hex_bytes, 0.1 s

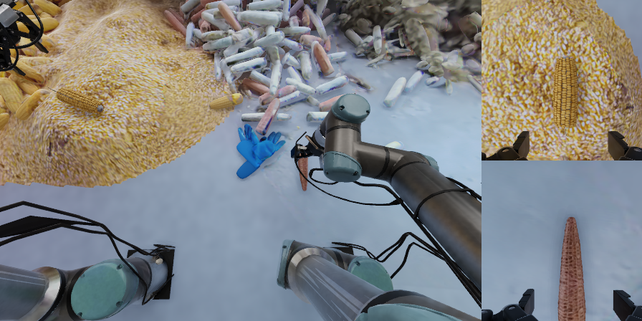R 256 680 280, 0 100 0, -100 0 4, 88. L -584 433 475, -7 100 2, -33 -1 -94, 88. Camera 753, 1 93 38, 100 -1 0

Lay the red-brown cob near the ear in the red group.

80180380E800800800087800800800800800800014
